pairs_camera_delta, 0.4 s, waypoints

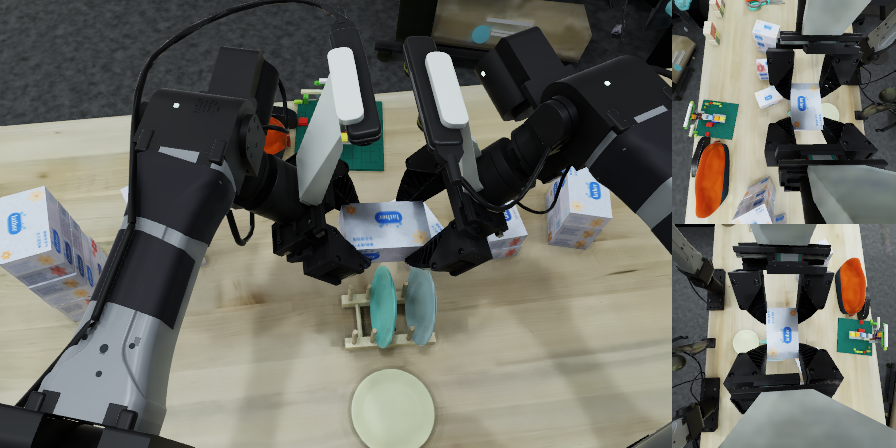R 80 8 612, -64 45 62, -13 -87 48, 59. L 28 8 602, 67 31 68, 11 85 -51, 56. Camera 768, 0 -49 -87

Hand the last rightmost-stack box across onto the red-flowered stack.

R: position x=-2 y=+2 z=+2 rotation rx=-0.8 ry=-0.1 rz=-0.4 grip=-18 | L: position x=-1 y=-1 z=+1 rotation rx=+0.1 ry=-0.3 rz=-0.2 grip=+24
